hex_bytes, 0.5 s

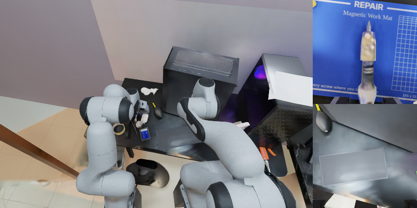R 210 850 504, -2 100 1, 100 2 5, 78. L -162 1138 682, 0 100 -1, 100 0 -6, 33. Camera 1159, -1 83 56, 100 1 0

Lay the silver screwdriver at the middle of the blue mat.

80080080080080080000080680181E8008008008CC
